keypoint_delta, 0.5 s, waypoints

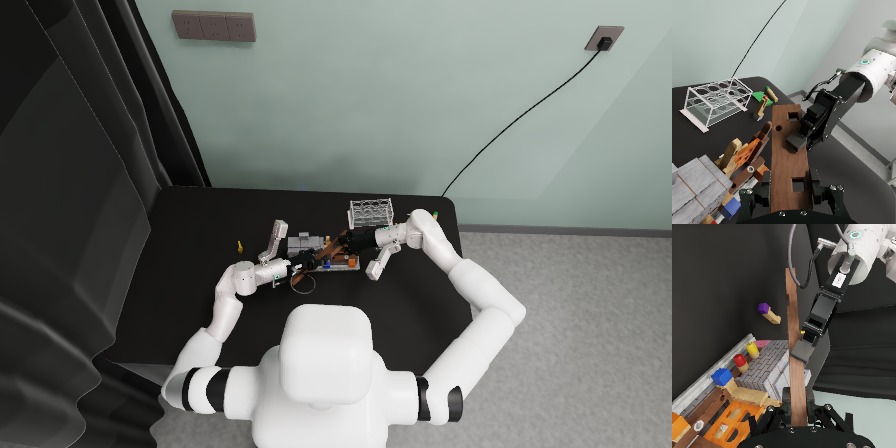R 36 1095 604, -88 48 3, -46 -85 25, 14. L -12 1103 580, 85 26 46, 52 -48 -70, 40. Camera 1309, 2 85 53, 100 -3 0

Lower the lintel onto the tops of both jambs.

R500500500494488503507512496 L500500500506494492494505508
